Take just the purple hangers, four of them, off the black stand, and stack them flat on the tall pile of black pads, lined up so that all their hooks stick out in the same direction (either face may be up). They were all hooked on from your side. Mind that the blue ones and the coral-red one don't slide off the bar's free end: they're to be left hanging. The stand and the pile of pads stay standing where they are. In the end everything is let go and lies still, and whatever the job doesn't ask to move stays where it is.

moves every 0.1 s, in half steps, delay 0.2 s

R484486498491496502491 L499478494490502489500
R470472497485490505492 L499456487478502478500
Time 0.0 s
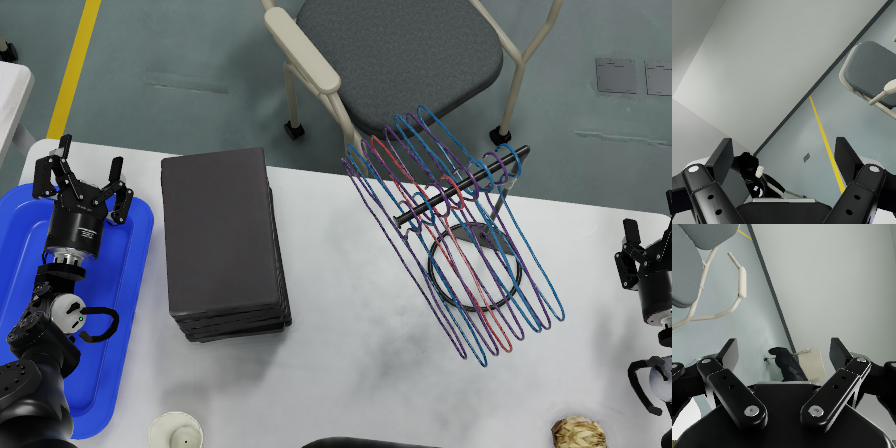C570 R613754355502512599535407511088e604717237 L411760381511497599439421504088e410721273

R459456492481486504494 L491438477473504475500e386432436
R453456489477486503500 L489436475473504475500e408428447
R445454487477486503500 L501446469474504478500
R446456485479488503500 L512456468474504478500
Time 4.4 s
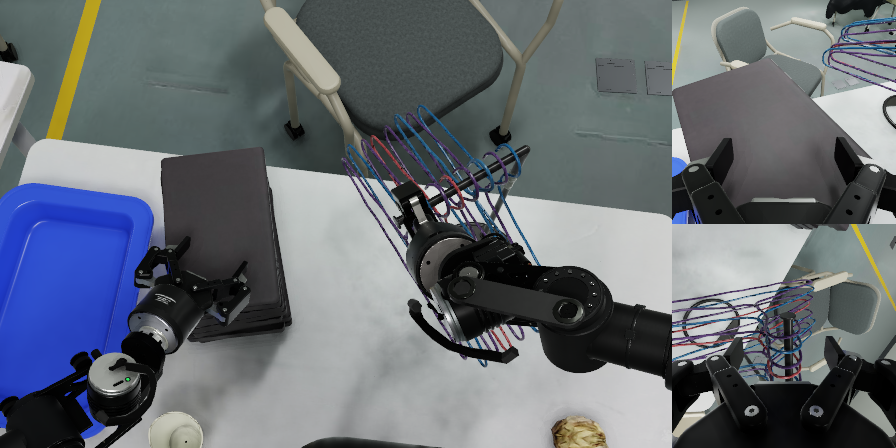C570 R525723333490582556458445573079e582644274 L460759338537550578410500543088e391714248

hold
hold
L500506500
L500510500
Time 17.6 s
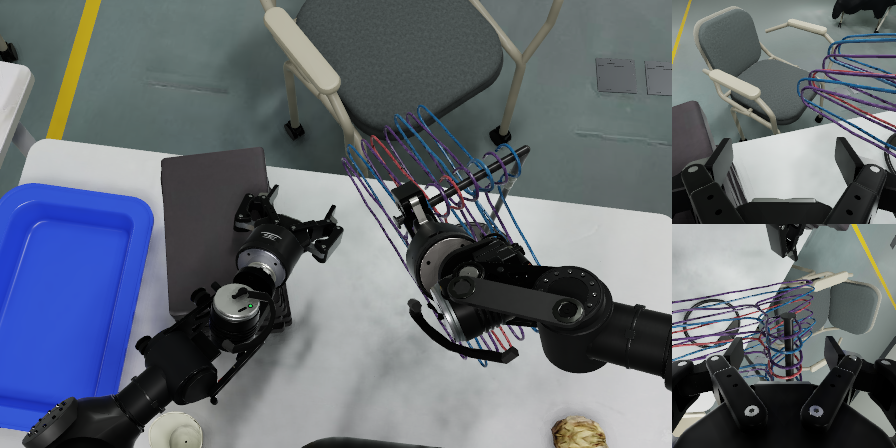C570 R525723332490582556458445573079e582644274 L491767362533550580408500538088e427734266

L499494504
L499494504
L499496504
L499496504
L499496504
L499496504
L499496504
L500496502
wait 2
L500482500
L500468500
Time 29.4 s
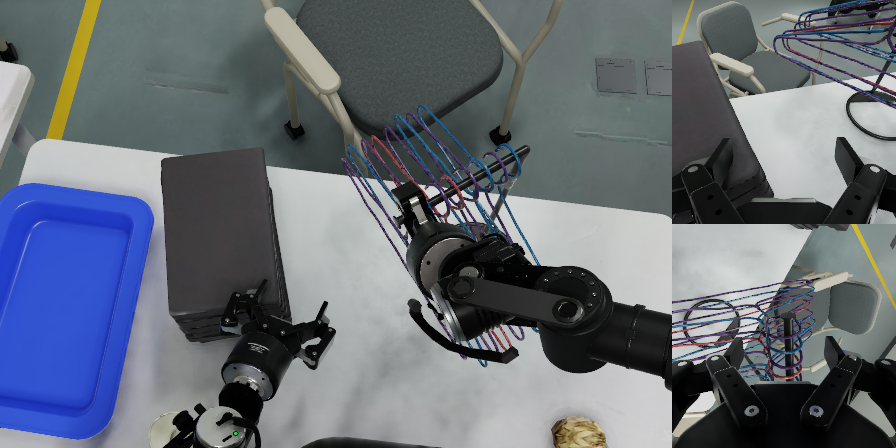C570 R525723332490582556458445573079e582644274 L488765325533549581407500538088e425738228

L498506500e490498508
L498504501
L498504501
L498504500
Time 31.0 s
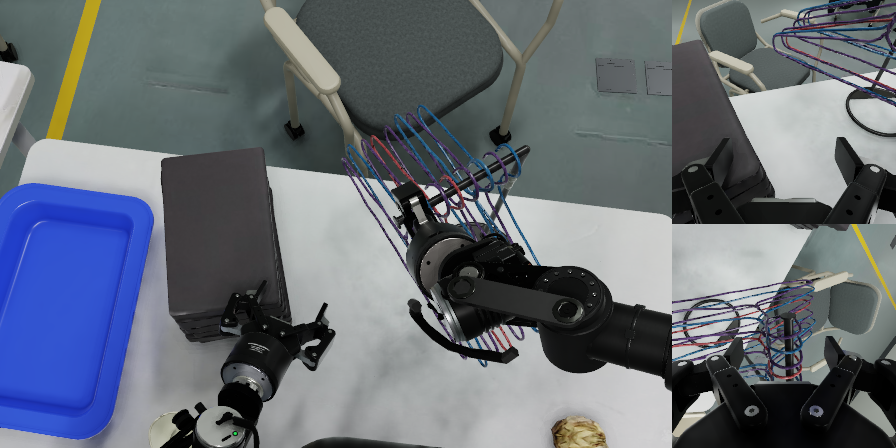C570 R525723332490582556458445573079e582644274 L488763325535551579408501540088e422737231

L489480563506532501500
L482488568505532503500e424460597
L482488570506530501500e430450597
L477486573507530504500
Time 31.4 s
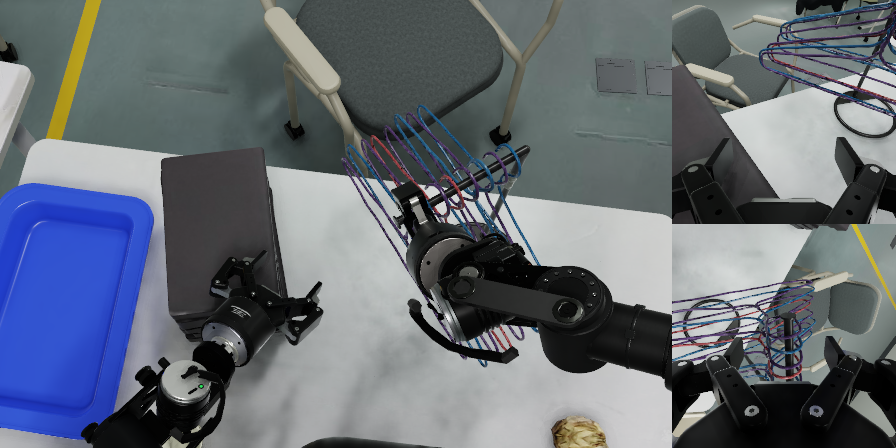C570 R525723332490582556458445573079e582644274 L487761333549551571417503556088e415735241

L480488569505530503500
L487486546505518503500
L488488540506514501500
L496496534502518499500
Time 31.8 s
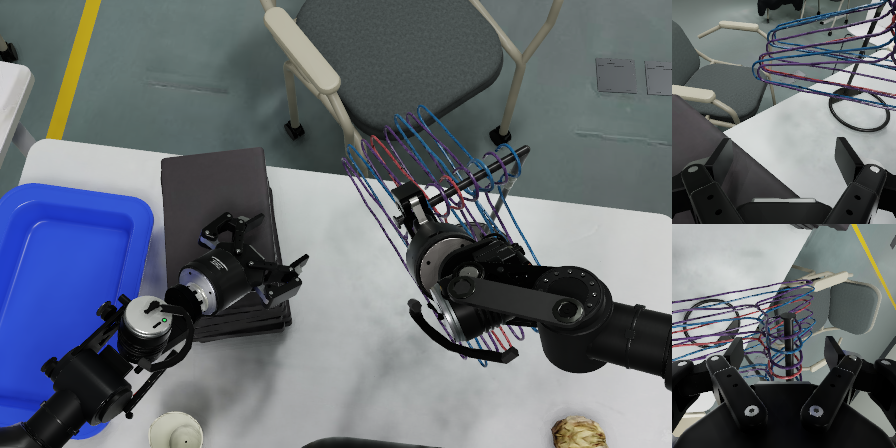C570 R525723332490582556458445573079e582644274 L484761345562550560430502571088e405726257

L489496538504516501500
L496500524504510501500
L499506514
L503510505
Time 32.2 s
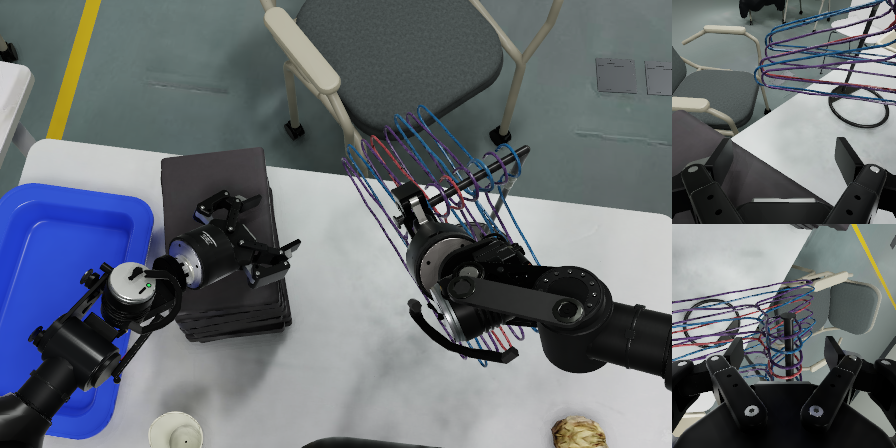C570 R525723332490582556458445573079e582644274 L482762351568550553438501579088e405723264

L505506503
L506502501
L506500501
L506502501
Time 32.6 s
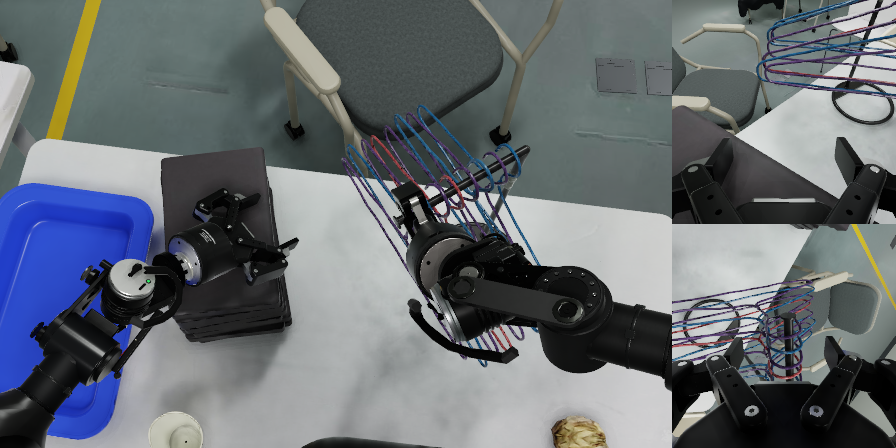C570 R525723332490582556458445573079e582644274 L482765352568550553438501579088e405723265

L506506501
L504508501
L502506499
L500506498
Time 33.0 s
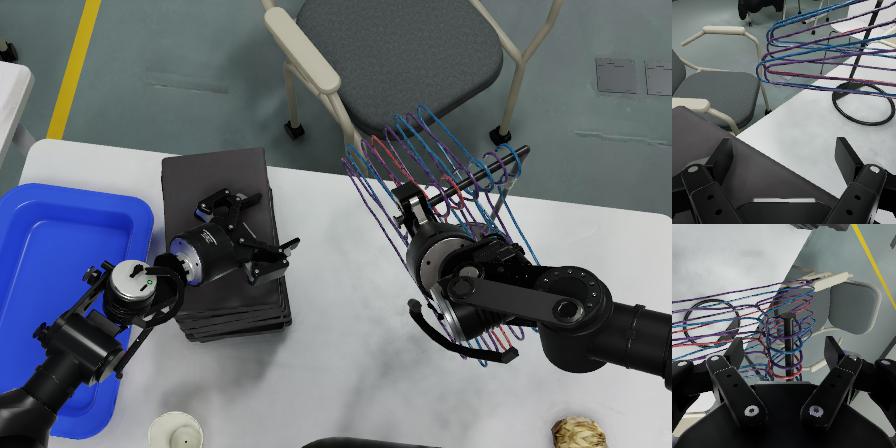C570 R525723332490582556458445573079e582644274 L483765352569549553439501579088e406723265

L499506498
L499506498
L500506498
L500506498
L499506498
L499506498
L499506498
L499506498
L499506498
L499506498
L499506498
L499488498
L499470498
L502444499
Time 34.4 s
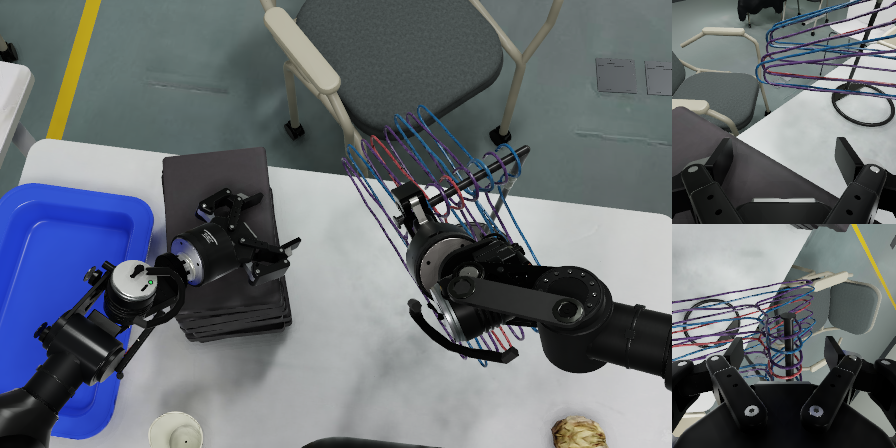C570 R525723332490582556458445573079e582643274 L483765352569549553439501579088e406723265

Re483476492 L501426504
Re480470489 L481430510506496499500
R501494502 L462440514508490500500
L445466514506486499500
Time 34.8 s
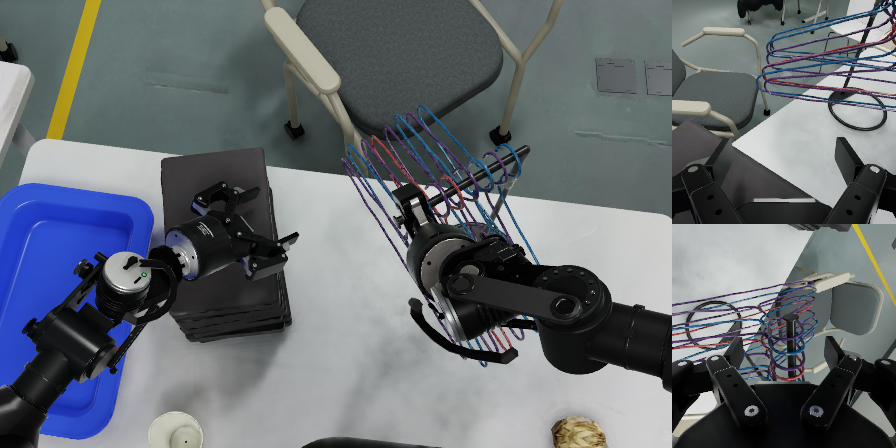C570 R525723332490582556459446573079e581642273 L482756352568550553438502578088e403721265

L439480514507484497500
Re474470488 L433490515507482497500e471480477
Re469464484 L433494515506484499500e473480477
R499494504 L430494516506484501500
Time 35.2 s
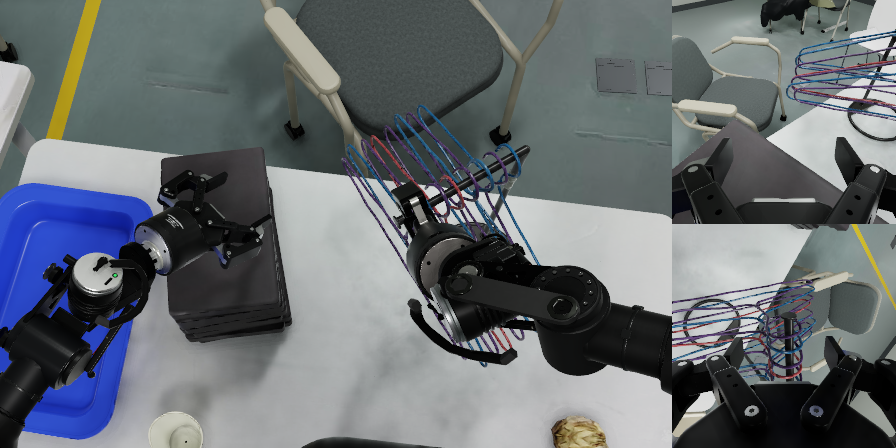C570 R525723332490583556459446573079e579640273 L471750355563547562430500571088e399719261

L432494517506482499500
L433496515505482497500
Re472474487 L433496515505482497500
Re469470484 L432494517506482499500
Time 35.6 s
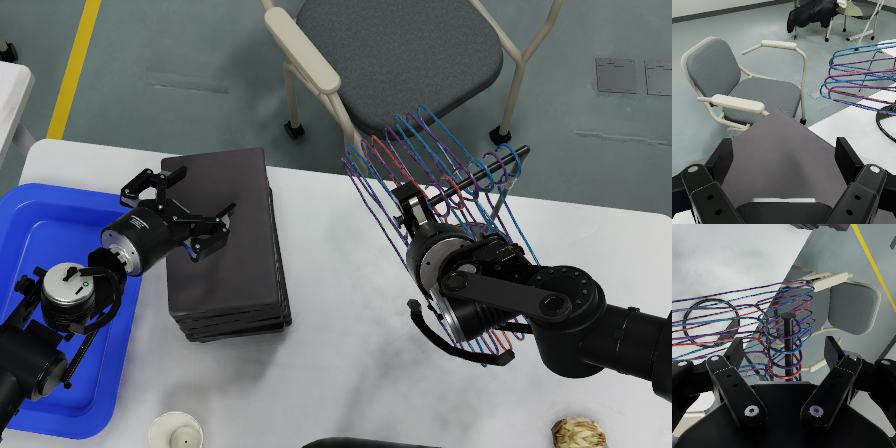C570 R525723332490582556458446573079e576636271 L456749359554543572421499561088e395716256

R501496504 L432494517506482499500
L432494517506482499500
L432494517505482497500
Re474478488 L434494517505482497500
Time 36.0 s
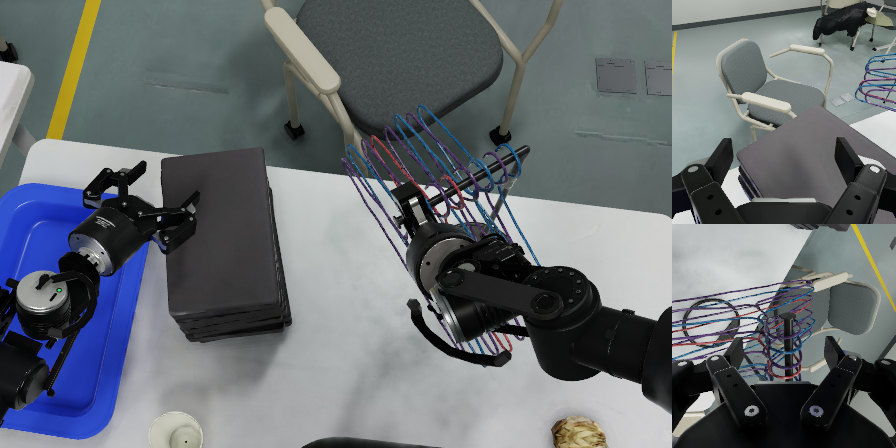C570 R525723332490582556458446572079e573633270 L443748362546541579414498551088e393715253

Re470476487 L434492517506482499500
R499494504 L435492515506482499500
L432492517507482497500
R502514511500502502500 L434492517507482497500
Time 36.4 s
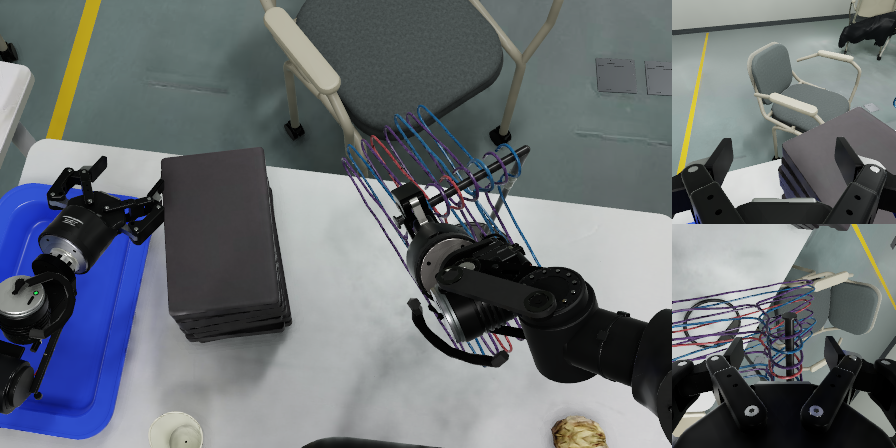C570 R525723332490582556458446573079e570632269 L428748366534537586407498538088e393715250

R503528523497502503500 L434492517507482497500
R502538527e475518517 L436492518507482497500e498494501
R502538527498504501500e475520517 L436492518505482497500e497494505
R501522515 L462490512504490501500
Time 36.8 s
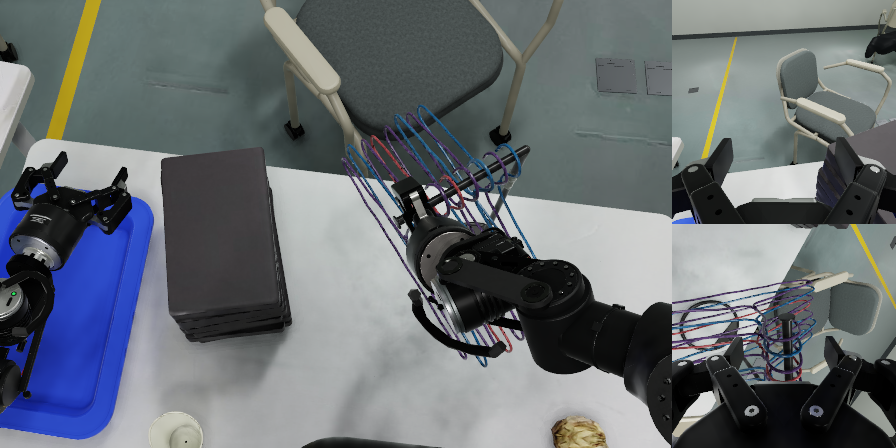C570 R525726336490583556459445573079e570634270 L415748369524534591404499526088e392715249

R499520512 L466486513506492501500
R498522516 L462488514506490499500
R498524516 L462488514504490499500
R500514508 L483490510504494499500
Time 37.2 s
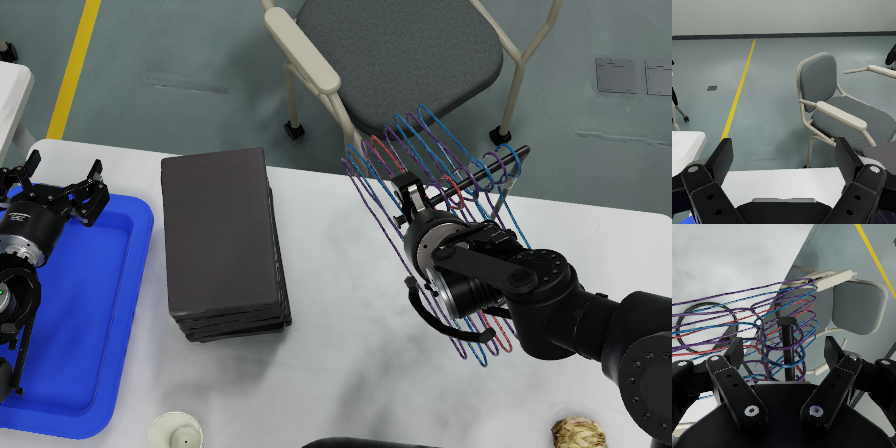C570 R525731340490583555461446574079e567638273 L404747371515532594401498516088e392715250

R498510508 L486490509504496499500
R498512508 L484490508504496499500
R498512508 L482490508504494499500
R499510506 L488490507504496499500
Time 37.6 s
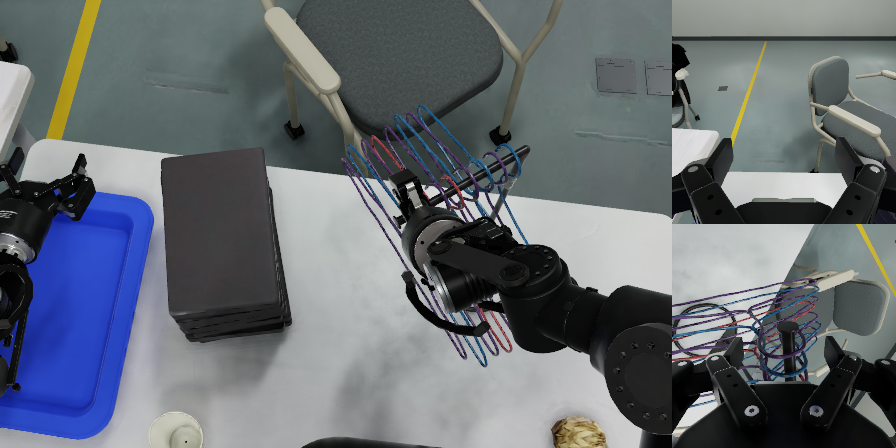C570 R525734341490583555461446574079e566640275 L399747372511531594401499512088e393715251

R499508506 L490490508
R499508506e503510505 L492488508502498499500
R501506506e505510505 L490488508504496499500
R501506504 L490490506
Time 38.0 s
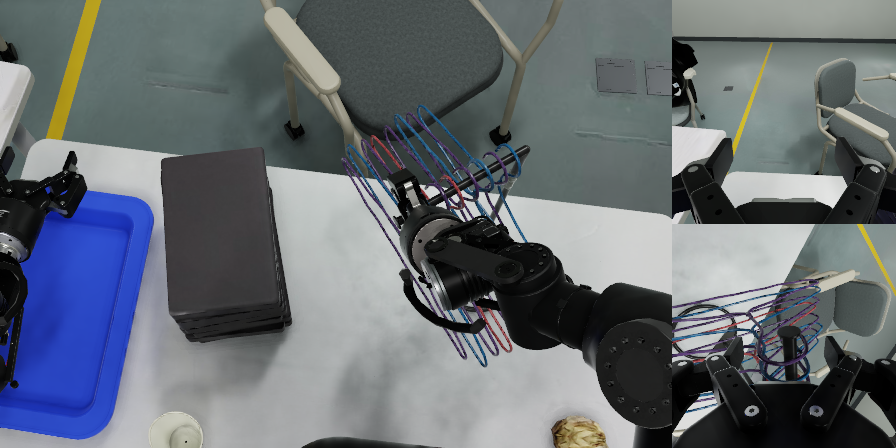C570 R524736342490583555461446574079e565642276 L397747373509530595400500510088e393715251

R499504504 L493492504
L499490506
L501488504
L503488505
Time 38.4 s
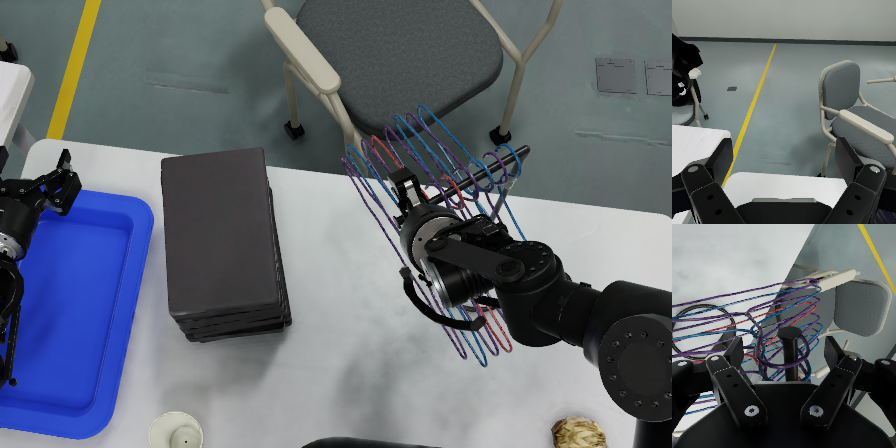C570 R525737343490583555461446574079e566644277 L395747373508530595400500508088e393716251

L503490503
L503490503
L503490503
L503492503
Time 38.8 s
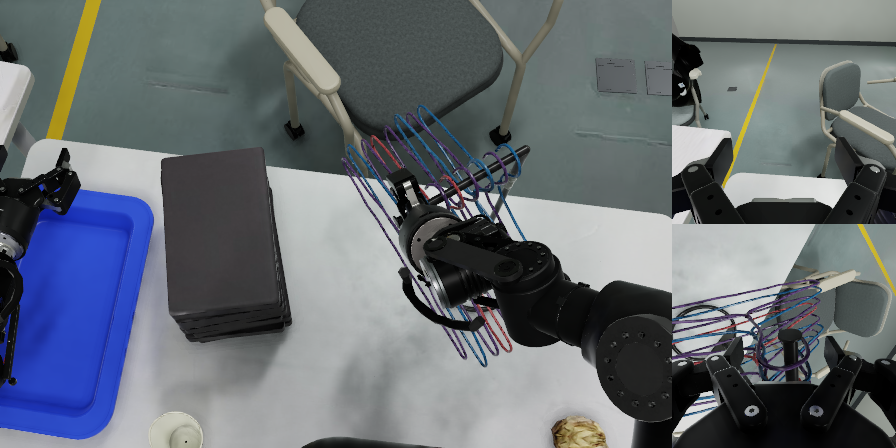C570 R524737343490583555461446574079e566644277 L395747373507530595400500508088e393716251

L503494503
L502496500
hold
hold
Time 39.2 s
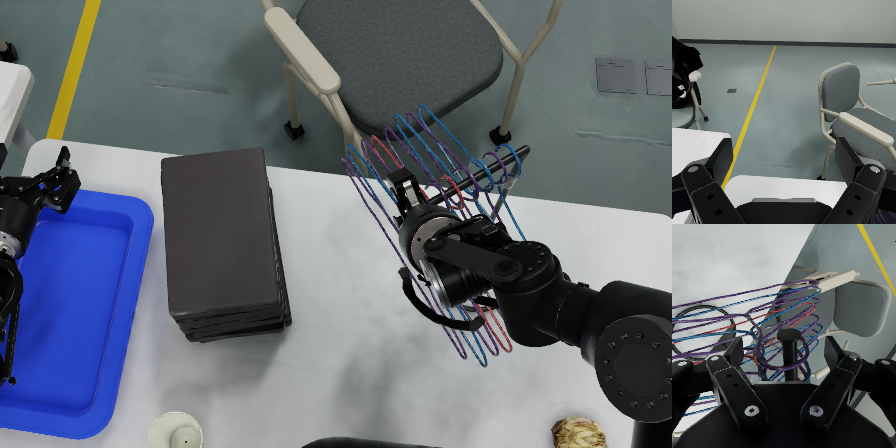C570 R524737343490583555461446574079e565643277 L395746374508529595400500508088e393715252

hold
hold
R500500500500500502460
R500500500500500502460
R502500500500500500471
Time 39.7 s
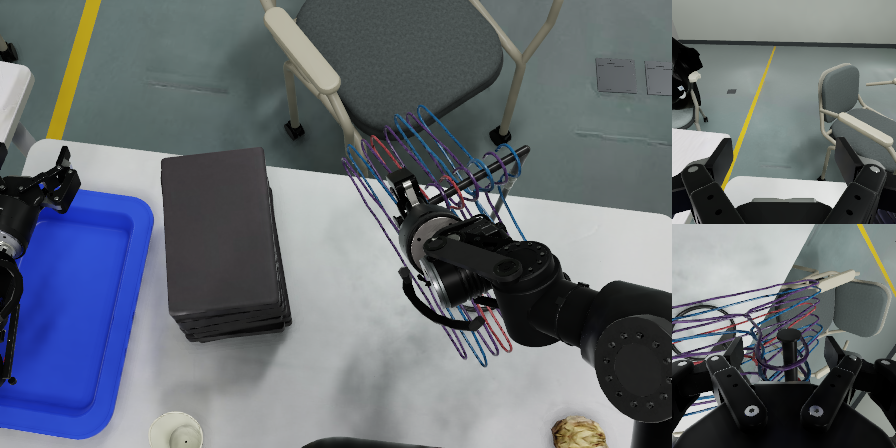C570 R524737343490583555461446574073e565643277 L395746374508529596400500508088e393715251

R502502500498500500482
R502502500498500500482
R500500500500500500482
R504476493
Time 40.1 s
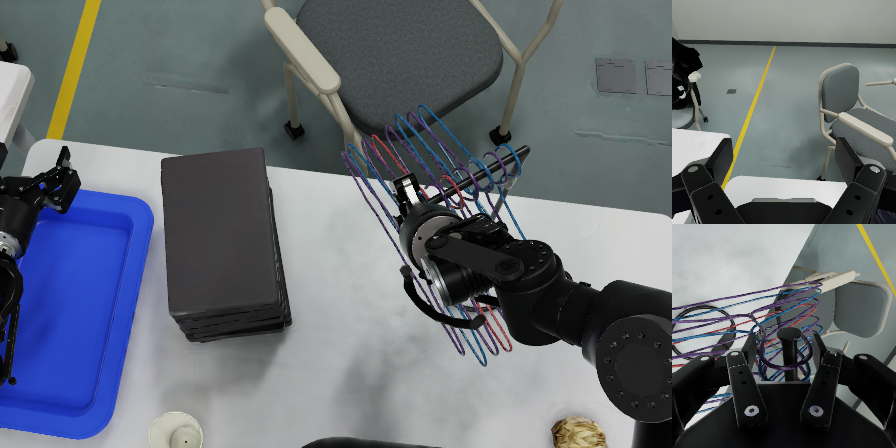C570 R524737343490583555461446575057e566642276 L395746374508529595400500508088e393715251

R508450485
R509430488
R510430486
R506456493
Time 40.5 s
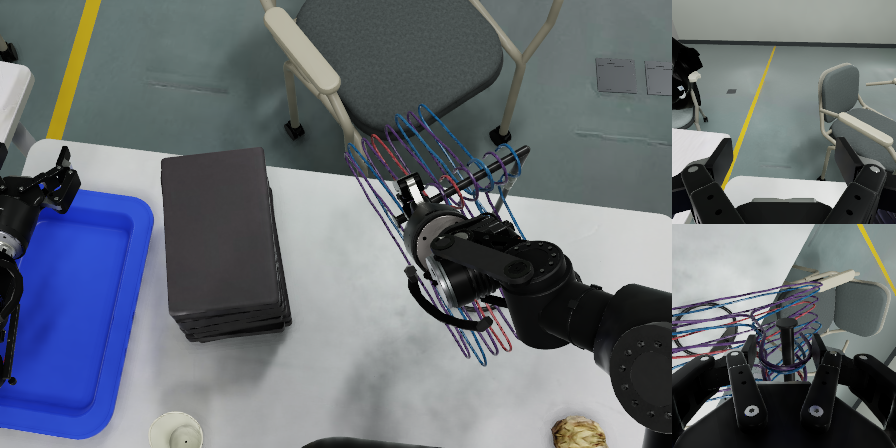C570 R525731341490583554461447575057e567639274 L395746374508529595400500508088e393715251

R500482500
hold
hold
hold
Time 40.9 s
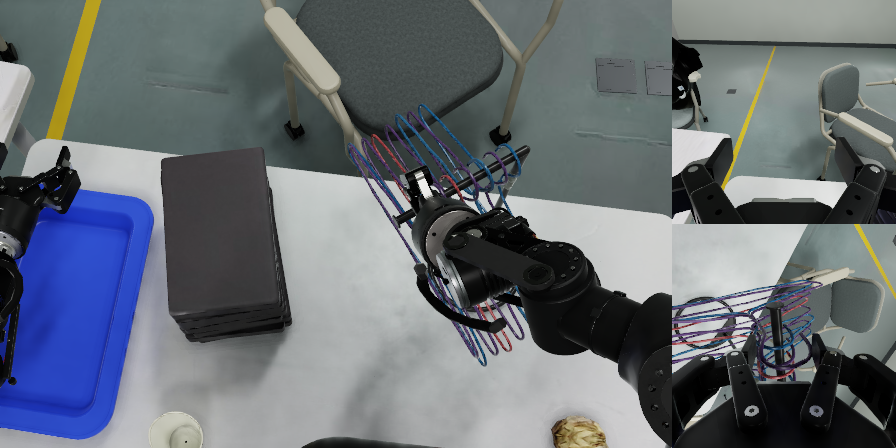C570 R526724340490583555461446575057e569634271 L395746374508529596400500508088e393715251

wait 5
R487492487500500502490
R476484472499502504490
R469484474498504510490
R469490482495506513490
R471498491493508519490
R470502497493510523490
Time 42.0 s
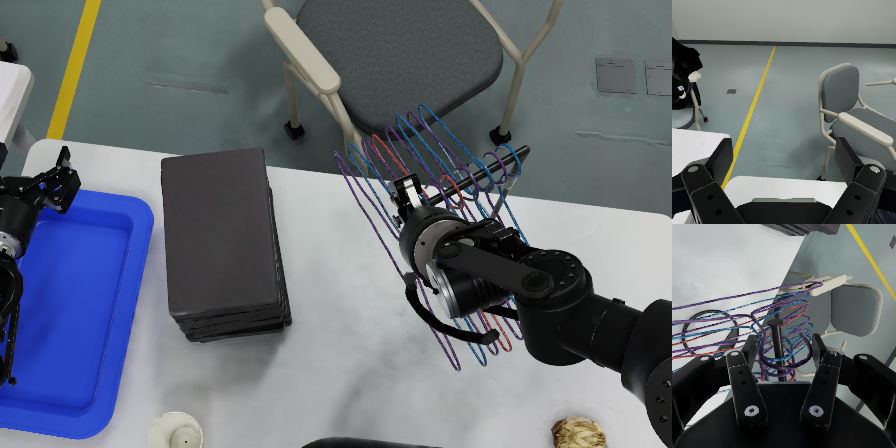C570 R521721335486584553467446577057e570633270 L395746374508529596400500508088e393715251

R467506500492512527490e504512509
R462506503492512527490e502514511
R461508507494512527490
R457508508493514531490
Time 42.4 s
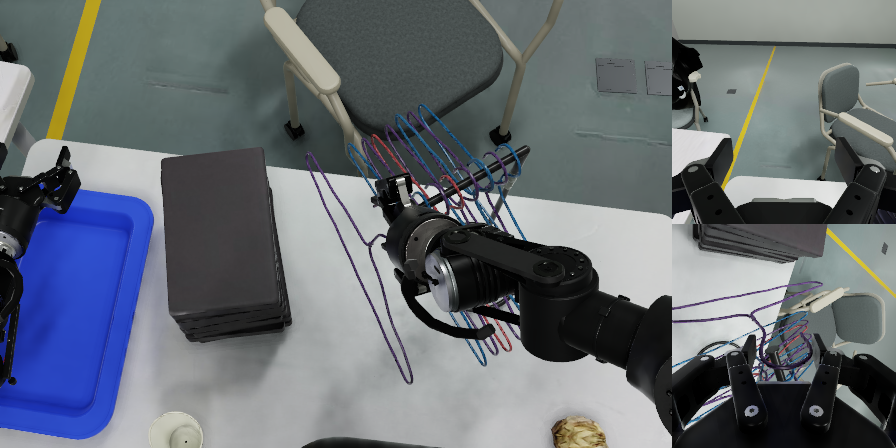C570 R514722335475583550483445582057e571636272 L395746374508529596400500508088e393715251

R457512508490514533490
R456516512490514533490
R456522512492514533490
R452526511492514533490
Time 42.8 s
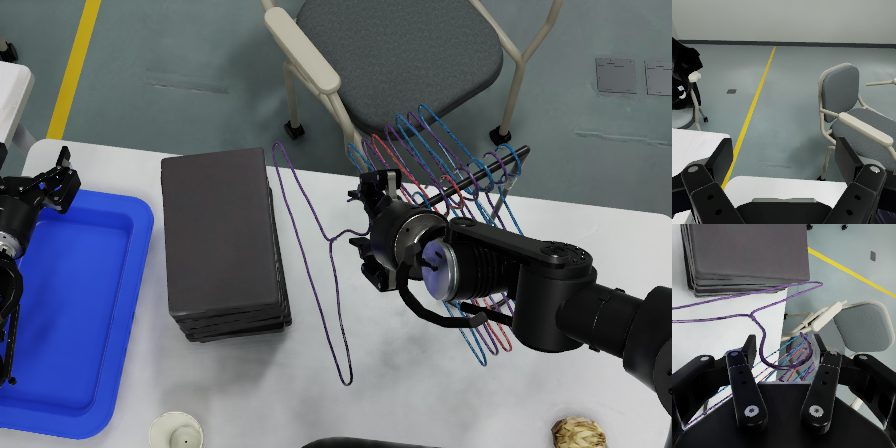C570 R505723337462579549501448585057e573641275 L395746374508529596400500508088e393715251

R453532509492514535490
R455534508492514535490
R457542506492514535490
R455544506494512536490
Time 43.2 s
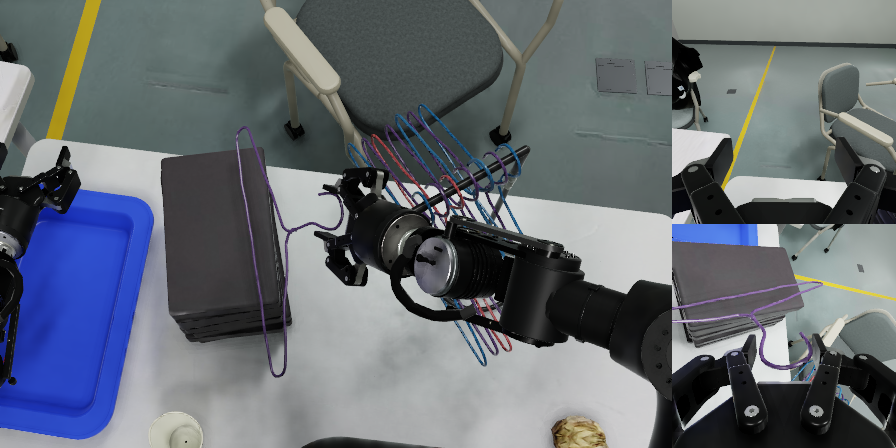C570 R495727340447568550525456586056e574654280 L395746374508529596400500508088e393715251

R460550503494512534490
R465552502494512534490
R469554499494512534490e503598503
R474556498494512534490e503602497
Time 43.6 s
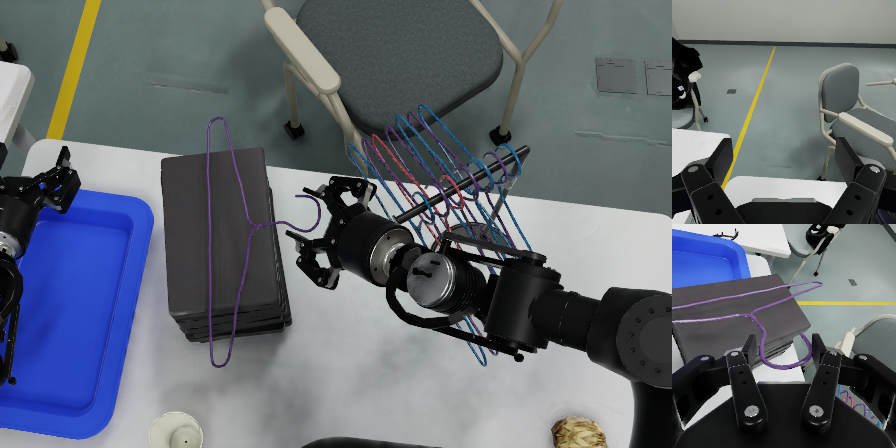C570 R488734342437556553541465585056e574666282 L395746374508529596400500508088e393715251

R483556494494512534490
R490554491497510532490
R503552488497510530490
R511554486496510528490
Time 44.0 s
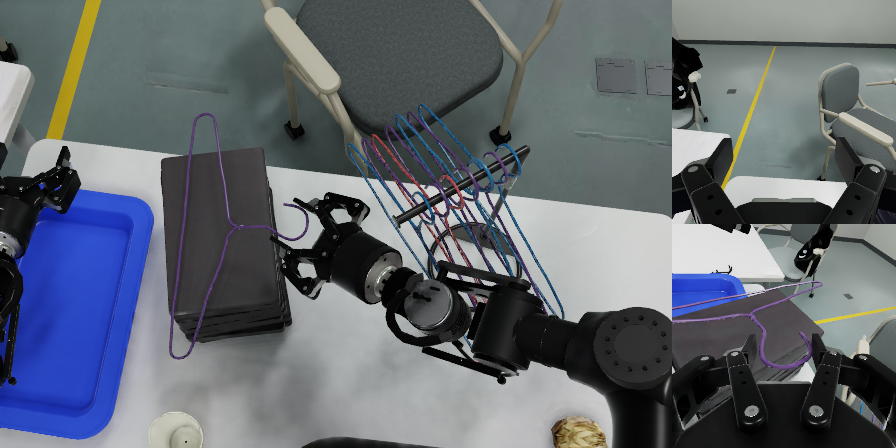C570 R483744343429539558556480581056e575686281 L395746374508529596400500508088e393715251

R515552487497508522490
R511546488496504516490e504562472
R509536490497504512490e502550474
R508530494498504510490
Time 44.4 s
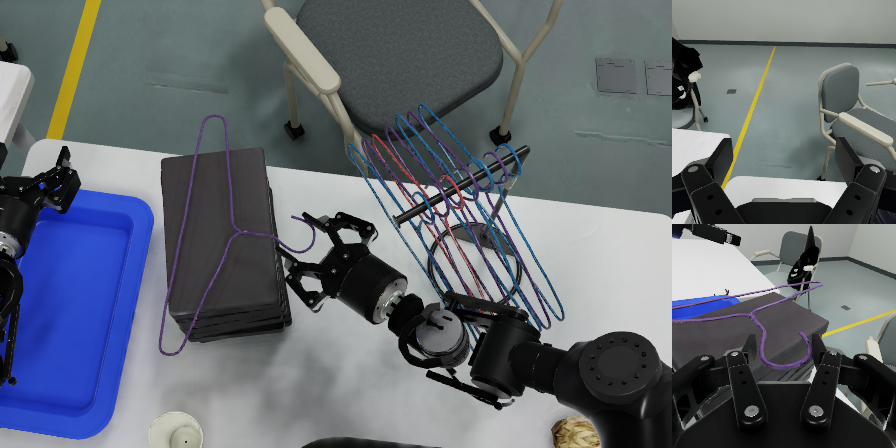C570 R486753341426527562562491578056e575698277 L395746374508529596400500508088e393715251

R501524494
R499520496
R497518495
R497518493500500502490
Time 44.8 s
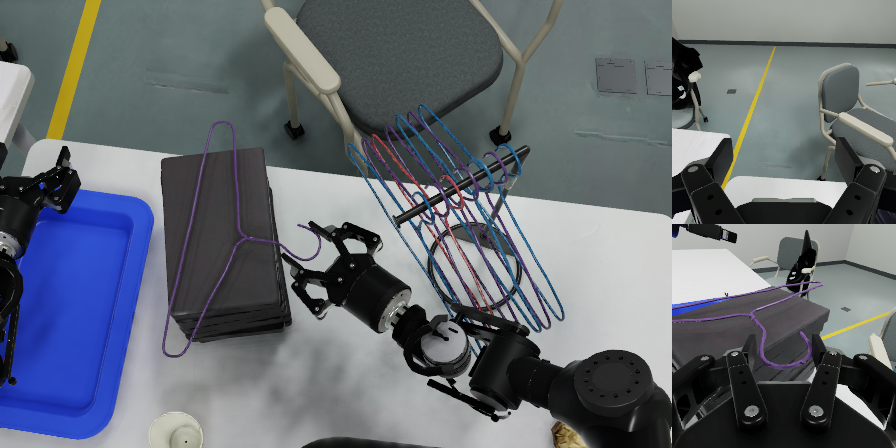C570 R487757341426525563564494577056e575704274 L395746374508529596400500508088e393715251

R497518493
R497516493
R497510495e500514490
R497506495e502512492
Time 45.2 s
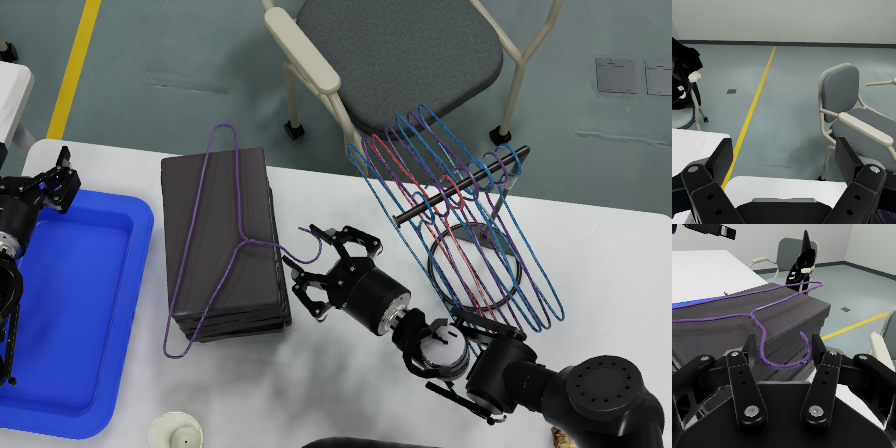C570 R487759341426524563564495576056e574706273 L395746374508529596400500508088e393715251

R500504498
hold
hold
hold
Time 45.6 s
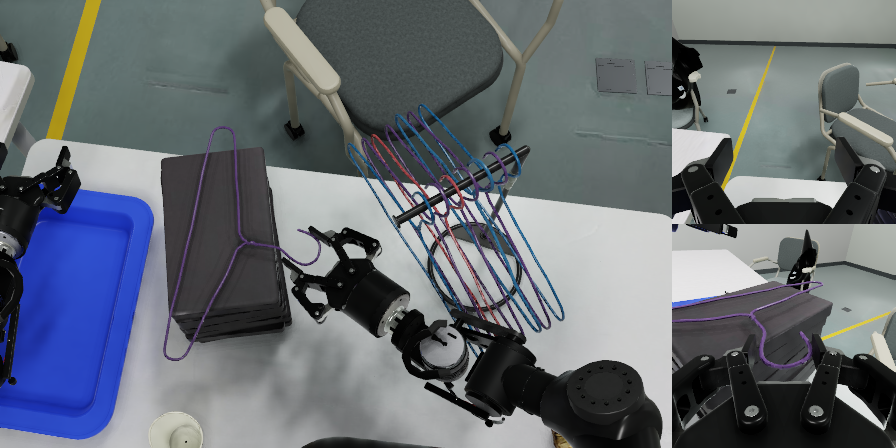C570 R487760340426524563564495577056e574708272 L395746374508529596400500508088e393715251

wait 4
R499500498500500502524
R499500498500500502524
R500500500500500500519
hold
hold
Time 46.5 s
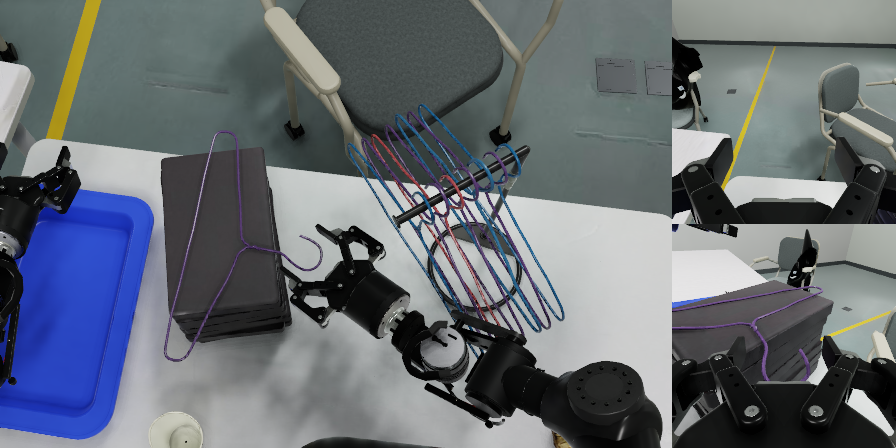C570 R487761340426524563564495577079e574708272 L395746374508529596400500508088e393715251

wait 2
R498476500
R498450501501498496500
R497442505500496490500
R496448509502494484500
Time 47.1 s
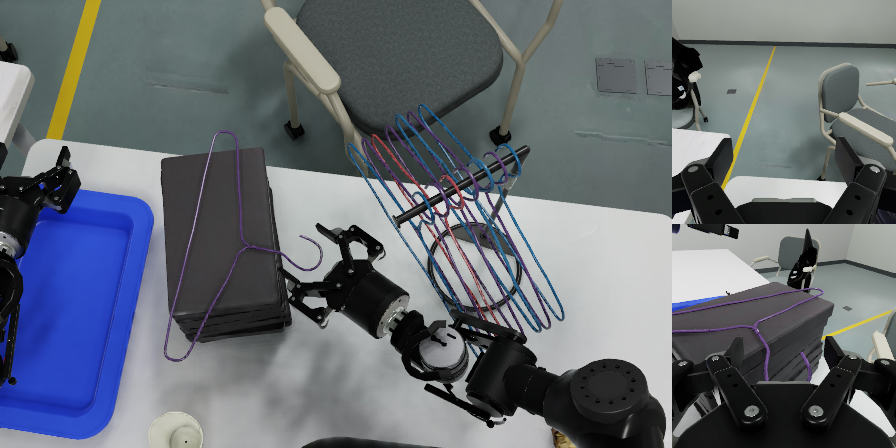C570 R486756339426525562563495577079e575705273 L395746374508529596400500508088e393715251

R490458508503490478500
R488466509502488474500
R490472508503488472500e498454518
R494472507503486470500e496456516
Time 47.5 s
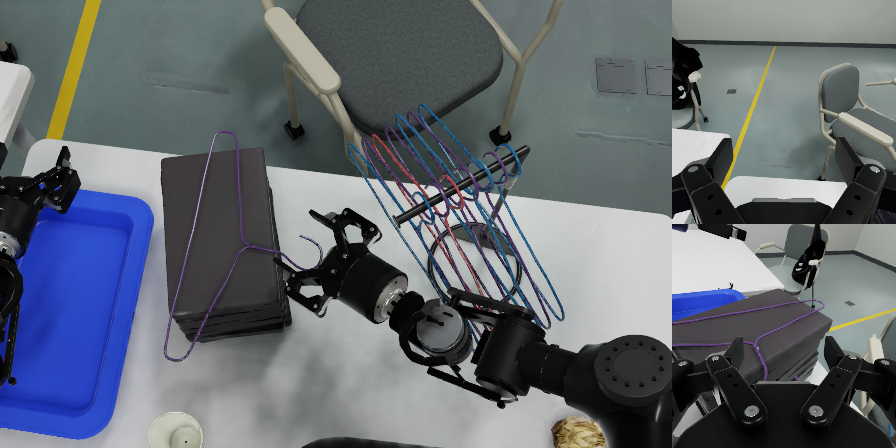C570 R485749341427535559558487580079e578696277 L395746374508529596400500508088e393715251

R504472501503486470500
R511468498503486468500
R522470495504486466500
R530468493506486466500
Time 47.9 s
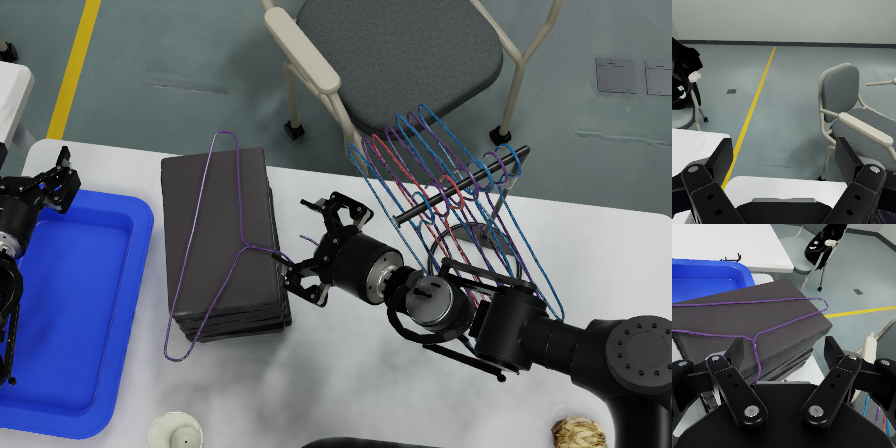C570 R485744341432552551544473586079e577684281 L395746374508529596400500508088e393715251

R541468491505486468500
R547468491505486468500
R555470492508486467500
R558468491508486467500
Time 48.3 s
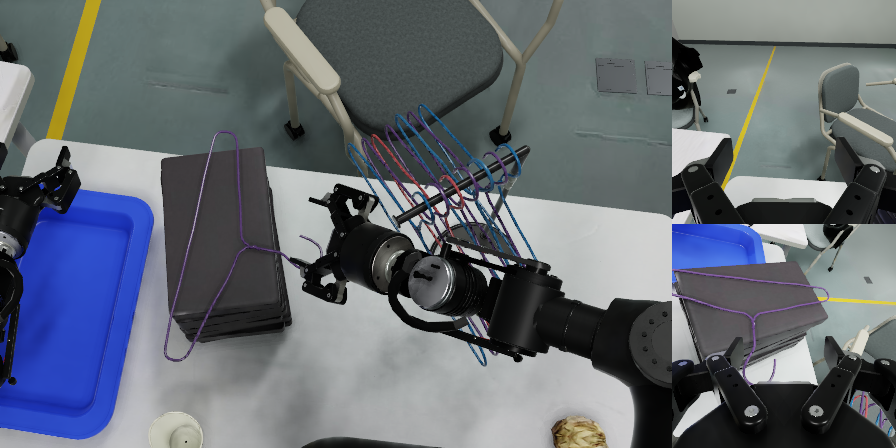C570 R490739338439564546529464588079e579672282 L395746374508529596400500508088e393715251

R561470494508488467500
R564470497510488467500
R566470497509488469500
R568470500509488469500
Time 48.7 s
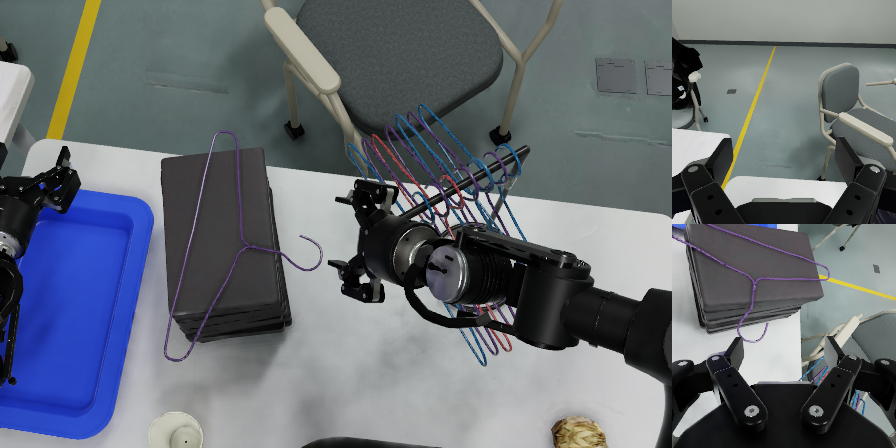C570 R503733336453576544508454588079e582658279 L395746374508529596400500508088e393715251

R567472503512488468500
R567474505512490468500
R566474507511490470500
R563476511511490470500
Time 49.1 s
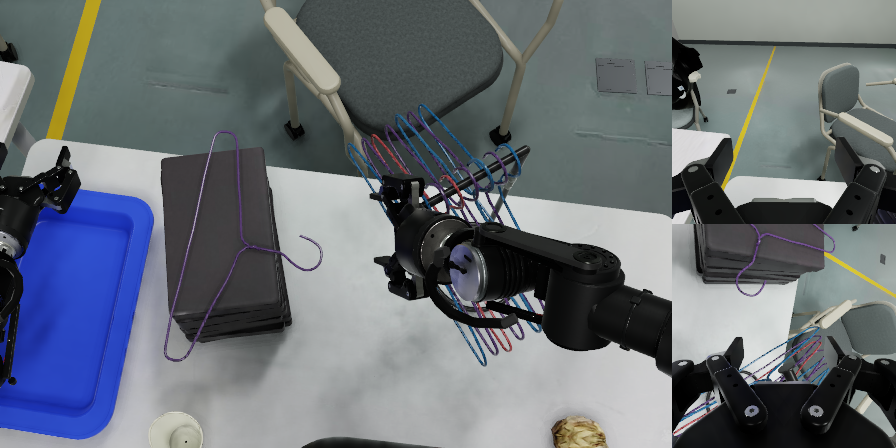C570 R516728336467582546489448585079e583648275 L395746374508529596400500508088e393715251

R539484507507494481500
R532486505506494485500
R537488507506494483500
R535488508508494483500e487470485
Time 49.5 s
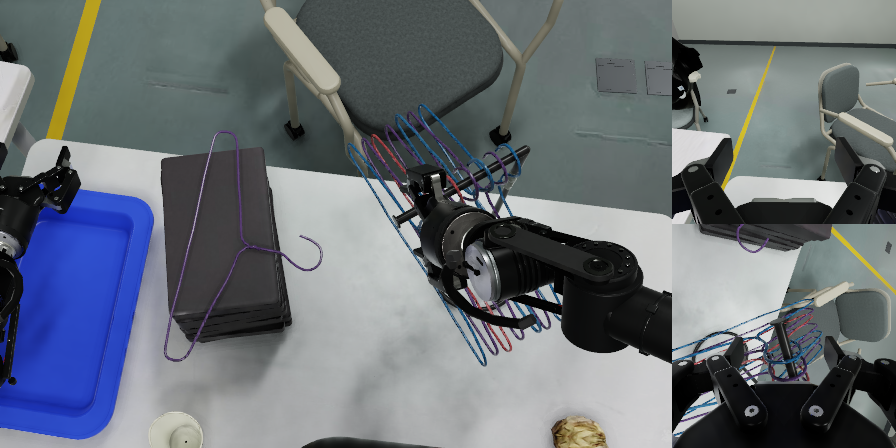C570 R526725337478584549476446581079e583641272 L395746374508529596400500508088e393715251

R521492505505496489500e486476489
R516492504505496489500
R518494504505496489500
R518496504504496491500
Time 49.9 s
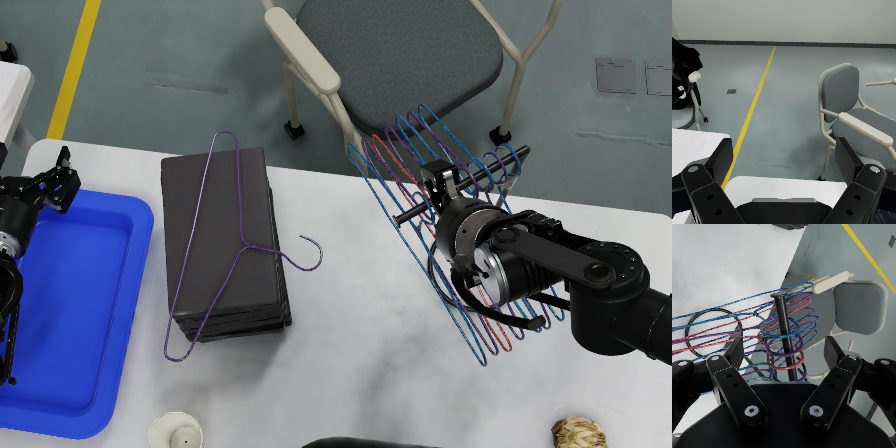C570 R531723338484584552469445578079e581637270 L395746374508529596400500508088e393715251

R516498504504496493500
R516498504502498492500
R516496504502498492500e485486492
R513496505504498493500e485484492
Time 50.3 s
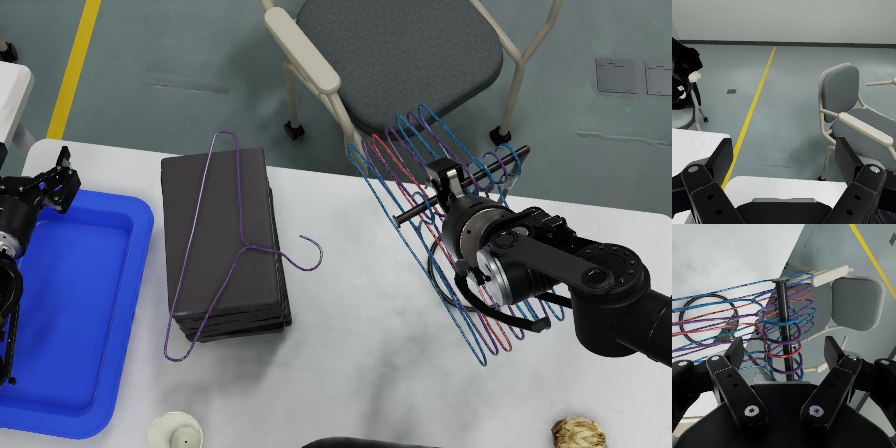C570 R534722339487583554464445576079e581636269 L395746374508529596400500508088e393715251

R505496503503498495500
hold
hold
hold
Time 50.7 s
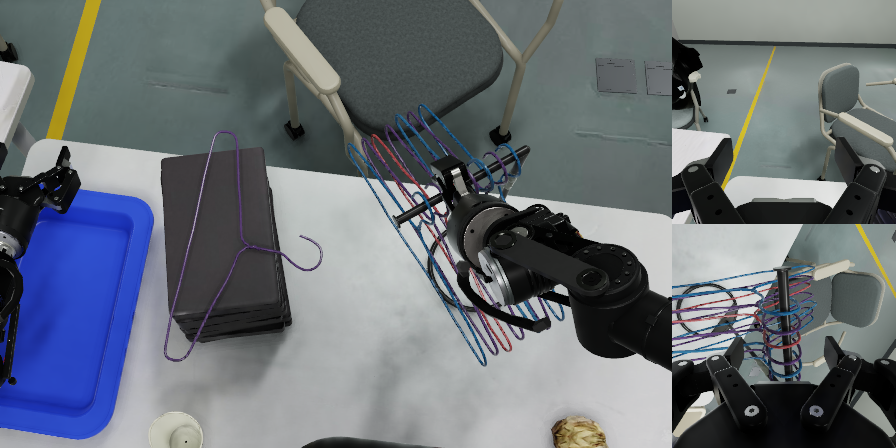C570 R536721340490583555461446574079e579634269 L395746374508529596400500508088e393715251

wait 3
R499522514
R496540524
R496548524
R497528514
R497522512
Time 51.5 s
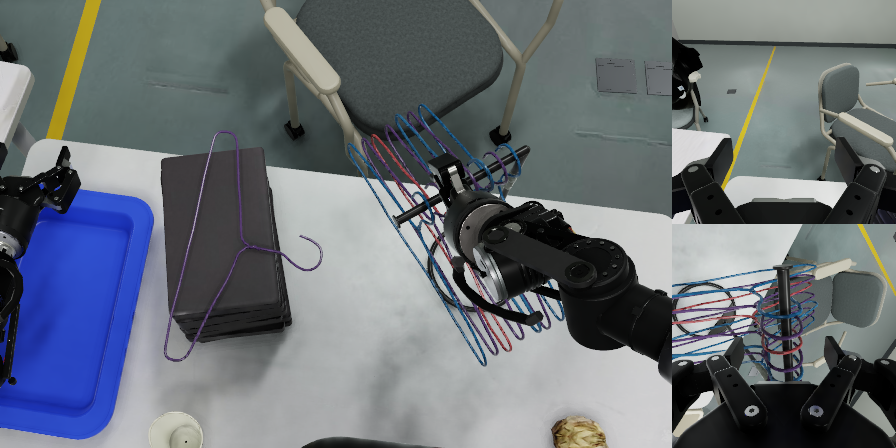C570 R535727343490583555461446574079e577637272 L395746374508529596400500508088e393715251

R497520514
R497524512
R495518511
R496516509
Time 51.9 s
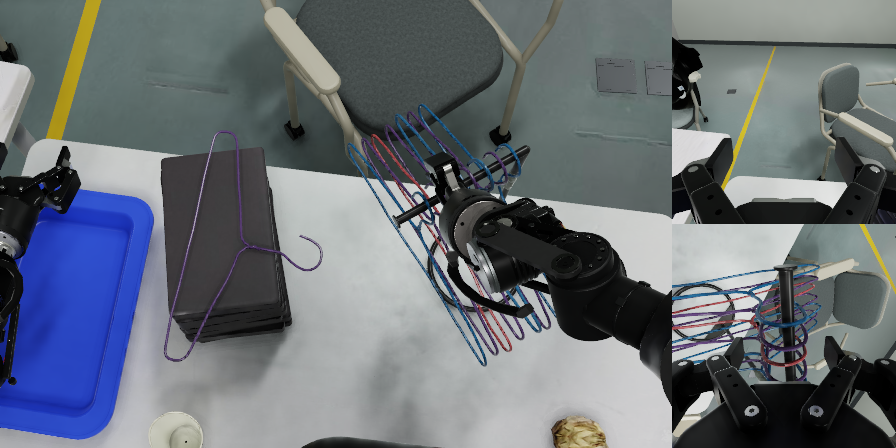C570 R535731345490583555461446574079e576641274 L395746374508529596400500508088e393715251

R498514510
R498514508
R498514510
R498512508
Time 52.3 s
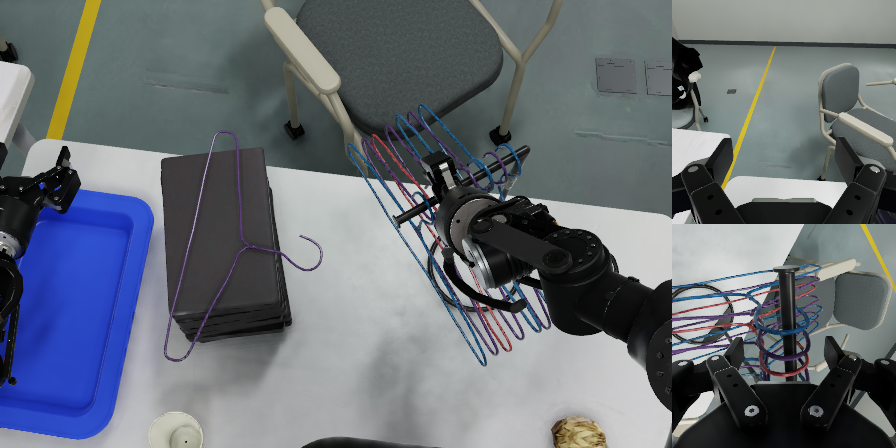C570 R535734347490583555461446574079e574643276 L395746374508529596400500508088e393715251

R499506504
hold
hold
hold
